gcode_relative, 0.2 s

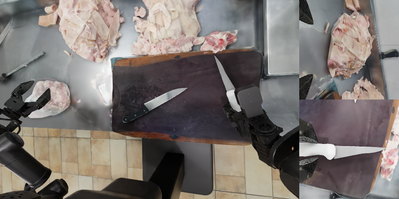R 277 -332 85, 35 12 -93, 32 -95 0, 30. L 377 440 182, 75 -31 -59, -38 -93 1, 95. Camera 300 -219 750, -1 30 -95, -2 -95 -30

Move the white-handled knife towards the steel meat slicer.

T1 G91 G1 X-7.0 Y-7.2 Z-0.2 A0.2 B-0.2 C-4.6 S0.0
